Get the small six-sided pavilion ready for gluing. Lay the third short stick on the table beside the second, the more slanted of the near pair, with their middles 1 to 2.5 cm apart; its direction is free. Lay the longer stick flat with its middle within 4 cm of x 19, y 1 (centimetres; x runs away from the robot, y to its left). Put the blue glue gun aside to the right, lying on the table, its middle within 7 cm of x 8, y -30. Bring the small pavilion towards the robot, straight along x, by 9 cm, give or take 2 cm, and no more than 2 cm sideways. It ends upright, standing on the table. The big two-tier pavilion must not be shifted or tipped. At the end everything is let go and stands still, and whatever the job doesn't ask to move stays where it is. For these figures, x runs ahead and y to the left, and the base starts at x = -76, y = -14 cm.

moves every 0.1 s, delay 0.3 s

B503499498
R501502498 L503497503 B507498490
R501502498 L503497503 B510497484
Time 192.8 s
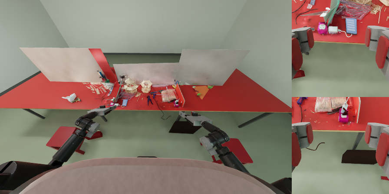C548 R604687362501566575600502497105e606626225 L397688382499568574600499503104e395624247 E500548

R501501499 L501498502 B512496482
R501501498 L502498502 B512496479
R501502498 L502497502 B512496479
L501498501 B513496479
B513496479
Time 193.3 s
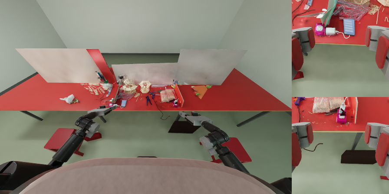C548 R603690364502566575600502495106e602628227 L397691388500568574600499501105e392627252 E500548

B513496479
B513496479
B513496478
B513496478
B513496478
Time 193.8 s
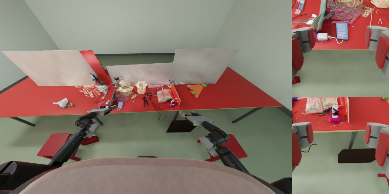C548 R609688363502566575600502496106e609627225 L403689386500568574600499501105e398625249 E500548

B512496478
B512495479
B512495479
B513496479
B513496479
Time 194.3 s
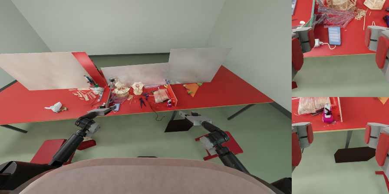C548 R606686362502566575600502496106e606624225 L400687385500568574600499501105e396622249 E500548

B513496479
B513496478
B513496478
B513496478
B513496478
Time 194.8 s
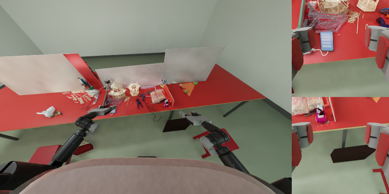C548 R604688364502566575600502496106e604627227 L397689386500568574600499502105e394625250 E500548

B513496479
B513496479
B513496479
B513496478
B512496478
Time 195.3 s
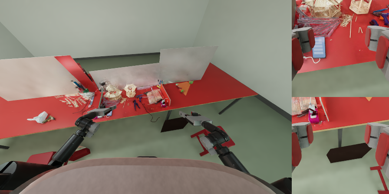C548 R608689362503566575600502495106e607628225 L403690388501568574600499500105e396626251 E500548

B512496478
B512496479
B513496479
B513496479
B513496479
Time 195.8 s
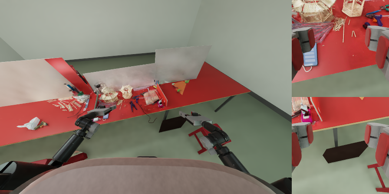C548 R606685363502566575600502496106e606623226 L400686386500568574600499501105e396621249 E500548

B513496478
B513496478
B513496478
B513496479
B513496479
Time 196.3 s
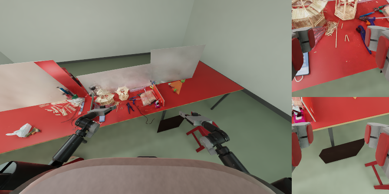C548 R603686365501566575600502497106e605625228 L397687385499568574600499502105e394623249 E500548

B513496479
B513496479
B513496478
B513496478
B513496478
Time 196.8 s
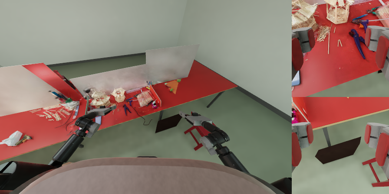C548 R606686364502566575600502496106e606624227 L400687387500568574600499501105e396622251 E500548

B513496479
B513497479
B512497479
B512497478
B512496478
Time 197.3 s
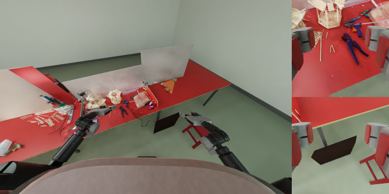C547 R606685363502566575600502496106e605624225 L400686386500568574600499501105e395622250 E500548

B513496478
B513496479
B513496479
B513496479
B513496478
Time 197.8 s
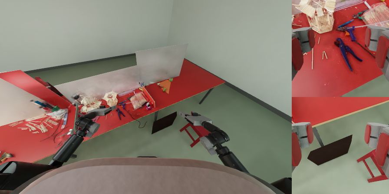C548 R608686365501566575600502497106e610625228 L402687386499568574600499502105e399623250 E500548

B513496478
B513496478
B513497478
B513497479
B513497479
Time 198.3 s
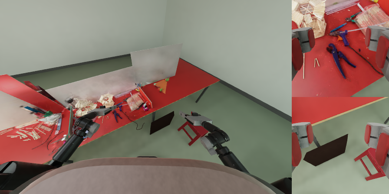C548 R609685361502566575600502496106e609624224 L403686384500568574600499501105e399622248 E500548

B513496479
B513496479
B513496478
B513496478
B513496478
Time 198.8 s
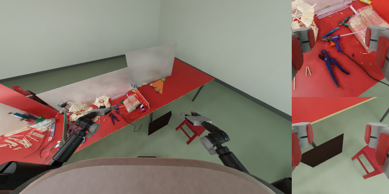C547 R609687368502566575600502496106e609626231 L402688390500568574600499501105e399624254 E500548

B513497479
B513497479
B513497479
B513496479
B513496478
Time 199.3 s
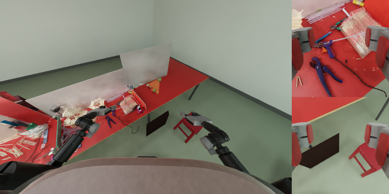C547 R609682368502566575600502496106e609621231 L403683390500568574600499501105e399619254 E500548

B513496478
B509498484
B506499490
B503500495
hold
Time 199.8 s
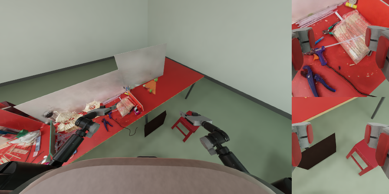C548 R607687362502566575600502495106e606626224 L401688385500568574600499501105e396624248 E500548

hold
hold
hold
L490498497503493501500
L480496494505487502500
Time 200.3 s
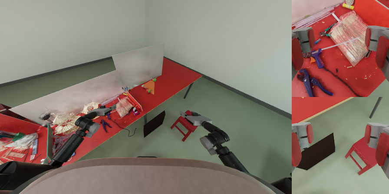C548 R607687366501566575600502497106e609626228 L401688386499568574600499502105e402624248 E500548

L467494487508478503500
L455492483511470504500
L465496484509475503500
L475498488507481502500
L489499494503492502500e494502501
L497499499e488504500
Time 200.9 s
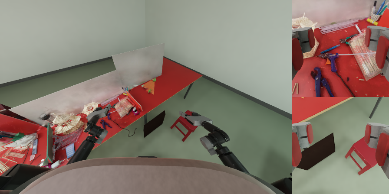C548 R607687366501566575600502497106e609626228 L383684381465554576591500541105e419624242 E500548

hold
hold
hold
hold
R499507500e500507500 L500507500e501507501
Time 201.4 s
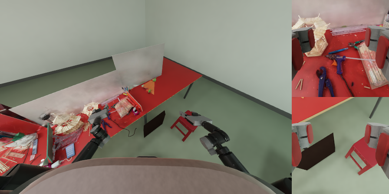C548 R607688366501566575600502497106e609628228 L381684379459552575588500548105e421625242 E500548

R499514500e500514500 L500514500e501514501
R500518500e500518500 L500519500e500518501
R500518500e500518500 L500518500e500518501
R500518500e500518500 L500518500e500518500
R500518500e500518500 L500518500e500518500
R500518500e500518500 L500518500e500518500
R501518500e500518500 L500518500e500518500
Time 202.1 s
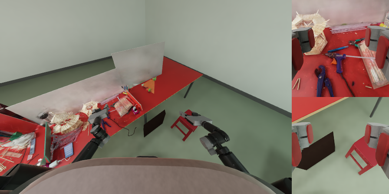C548 R606689359501566575600502497106e607628222 L379685373459552575588500547105e419625236 E500548

R500518500e500518500 L500519500e500518500
R500518500e500518500 L500519500e500518500
R500518500e500518500 L500518500e500518500
R500518500e500518500 L500518500e500519500
R500518500e500519500 L500518499e500519500
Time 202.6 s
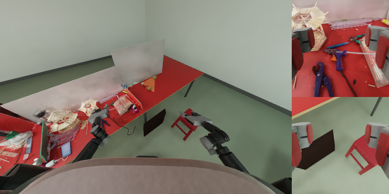C548 R603691361501566575600502497106e604629224 L376687376459552575588501547105e417626239 E500548

R500518500e500518500 L500518500e500518500
R500518500e500518500 L500518500e500518501
R500518500e500518500 L500518500e500518501
R500518500e500518500 L500518500e500518501
R500518500e500518500 L500518500e500518501
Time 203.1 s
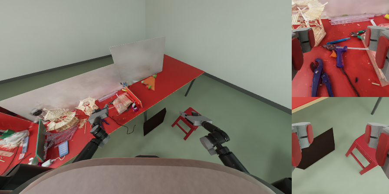C548 R604687364500566575600502498106e607626227 L377684376458552575587501548105e419623239 E500548

R500519500e500518500 L500518500e500518501
R500518501e500518500 L500518500e500518501
R500518500e500519500 L500518500e500518501
R500518500e500519500 L500518500e500519501
R500518500e500519500 L500518500e500518501
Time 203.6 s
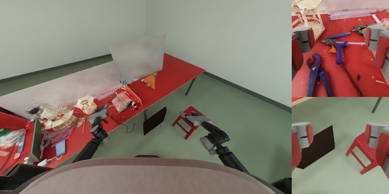C548 R603691363500567575600502498106e606629226 L376687375458552575588501548105e418627238 E500548

R500518500e500518500 L500518500e500518501
R500518500e500518500 L500518500e500518501
R500518500e500518500 L500518500e500518501
R500512501e500512500 L500512500e500512501
R500506500e500506500 L500506500e500506501
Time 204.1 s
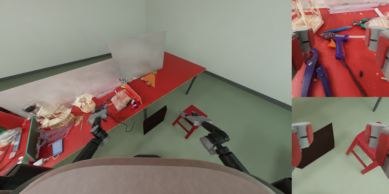C548 R604685367501566575600502497106e605623230 L377682381459552575588501548105e418620244 E500548

R500503500e500504500 L500503500e500504501
R500503500e500505500 L500503500e500505501
R500503500e500506500 L499503500e500506501
R500503501e500505500 L499504500e500505501
R500503500e500504500 L500503500e500503501
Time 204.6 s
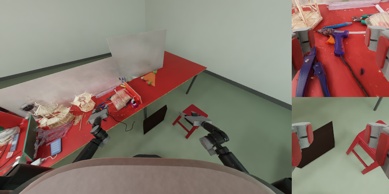C548 R599687362500567575600502499106e603624225 L372683373458552574587501549105e415622236 E500548

R500503500e500505500 L500503500e501504501
R500503500e500506500 L500503500e501505501
R500503500e500505500 L500504500e500505501
R500503500e500504500 L500503500e500504501
R500503500e500505500 L500503500e500505501
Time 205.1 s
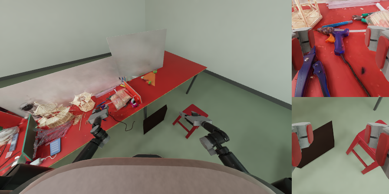C548 R606689361501567575600501497106e607627224 L379686376459552575588501547105e420625238 E500548

R500503500e500506501 L500503500e501505501
R499503501e500505500 L500503500e501504501
R500502500e500503500 L500502500e500503501
Re501503500 Le500503501
Re501503500 Le500503501
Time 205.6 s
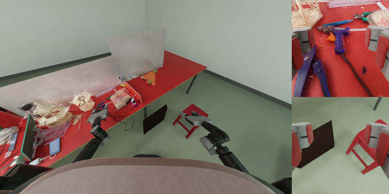C548 R606689361501567575600501497106e607627224 L379685375459552575588501547105e419624238 E500548

Re500503501 Le501503501
Re500503501 Le501503501
Re500503501 Le501503501
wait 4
L498507503500500500483
L496512507499500499483
L493515509499501499482
L494515510500501499478e478503511
L494515507499500500491e479502511
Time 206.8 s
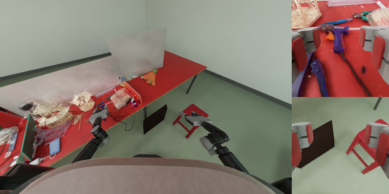C548 R606689361501567575600502497106e607627224 L379689377460553575588500547075e417624241 E500548

L496514507499501501488
L497512506
L497511504500500500507
L498510504
L498511504
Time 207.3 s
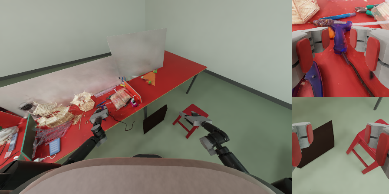C548 R606689361501567575600502497106e607627224 L376696380461554575588500547054e410625246 E500548

L498507502500501501493
L499503502500501501488
L499502501500500500486
L499502502500500500492
L499503502500500500488
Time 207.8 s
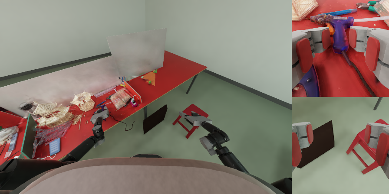C548 R606689361501567575600502497106e607627224 L375699382461553575589500546038e407624249 E500548

L499503503500500499491
L499503503500500500488
L498503503
L499500502
L499498500
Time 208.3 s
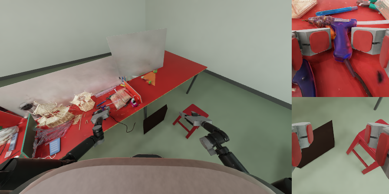C548 R606689361501567575600502497106e607627224 L375701383461554575589499547004e406624250 E500548

L501493499
L501488499
L502479497
L503471495
L503473495
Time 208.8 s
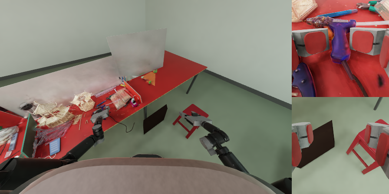C548 R606689361501567575600502497106e607627224 L375698384461553575589500546003e407624249 E500548

L502478496
L501489497
L501498499
hold
hold
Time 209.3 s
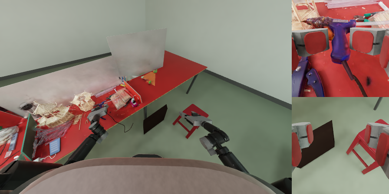C548 R606689361501567575600502497106e607627224 L375685382461553575589500546003e414624244 E500548

hold
hold
hold
L510500496
L519500493500502500500
L537501485500505499500
